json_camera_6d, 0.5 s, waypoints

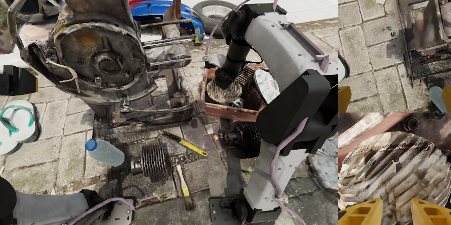R 220 -115 530, 11 43 90, 68 -69 25, 28. L -388 -66 336, 3 4 100, 100 0 -3, 94. Camera 565, -1 -51 -86
{"right": {"position": [0.220, -0.115, 0.530], "rotation": [-0.729, -0.578, 0.367, 0.676, -0.693, 0.251], "gripper": 0.028}, "left": {"position": [-0.388, -0.066, 0.336], "rotation": [0.003, -0.999, 0.042, 1.000, 0.002, -0.027], "gripper": 0.094}}

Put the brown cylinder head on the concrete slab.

{"right": {"position": [0.234, -0.035, 0.403], "rotation": [-0.338, -0.867, 0.366, 0.941, -0.320, 0.110], "gripper": 0.000}, "left": {"position": [-0.388, -0.066, 0.336], "rotation": [0.003, -0.999, 0.042, 1.000, 0.002, -0.027], "gripper": 0.094}}
